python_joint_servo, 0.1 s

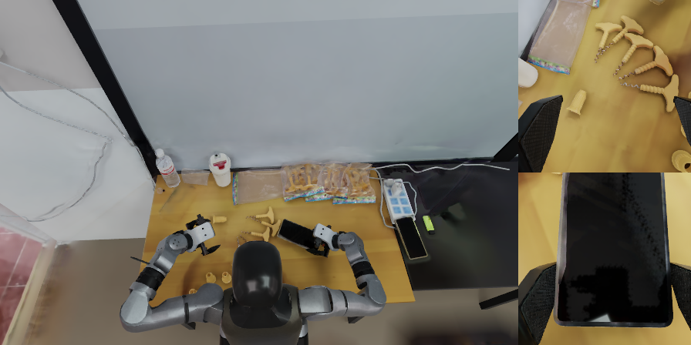R joints -10 -65 9 0 28 11 57, 262 -190 73, 35 66 -66, 91 -40 7, 76. L joints -74 125 -63 -38 -69 14 -39, 236 152 224, 49 -57 -66, -87 -39 -30, 81. Camera -163 -10 1152, 57 1 -82, -2 -100 -2
right.servo_j([-0.168, -1.134, 0.151, -0.008, 0.496, 0.186, 1.001])
right.gripper.move(0.076)
left.servo_j([-1.289, 2.173, -1.095, -0.657, -1.209, 0.241, -0.675])
left.gripper.move(0.081)

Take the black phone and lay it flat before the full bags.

right.servo_j([-0.082, -1.167, 0.093, -0.013, 0.533, 0.199, 0.980])
right.gripper.move(0.060)
left.servo_j([-1.345, 2.165, -1.142, -0.664, -1.200, 0.272, -0.680])
left.gripper.move(0.082)
